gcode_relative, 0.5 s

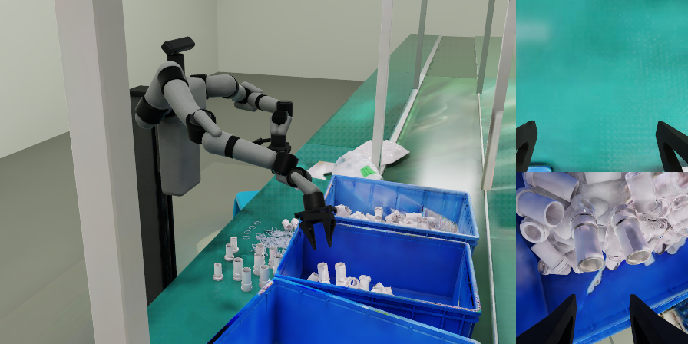R 628 -464 180, 33 -51 -79, 93 7 35, 39. L 309 176 140, 1 -1 -100, -1 100 -1, 89. Camera 894 -1727 848, -31 89 -34, 94 33 0

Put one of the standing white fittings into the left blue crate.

T1 G91 G1 X-20.1 Y55.6 Z30.9 A-1.3 B2.1 C6.0 S38.8
